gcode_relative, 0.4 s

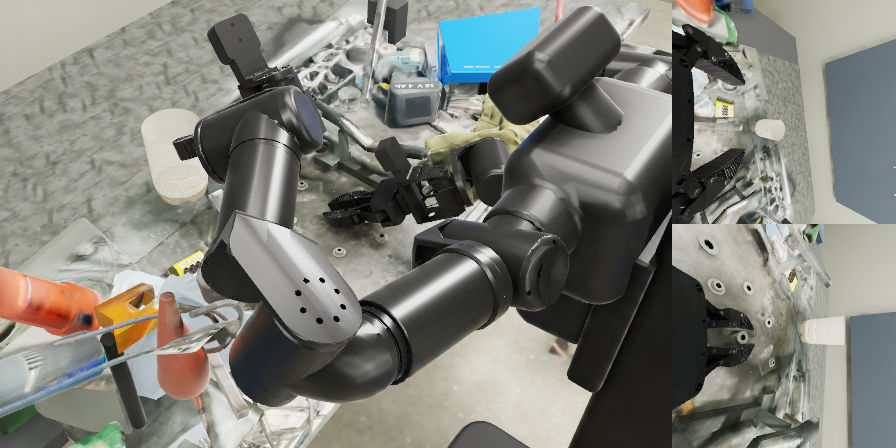R 453 -42 18, 83 29 -48, 33 -94 1, 24. L 474 217 360, 80 -14 -59, -17 -99 0, 105. Camera -197 774 1005, 44 -56 -70, -78 -62 0

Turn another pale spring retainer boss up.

T1 G91 G1 X-18.6 Y14.9 Z16.2 A-5.7 B3.2 C2.8 S11.7
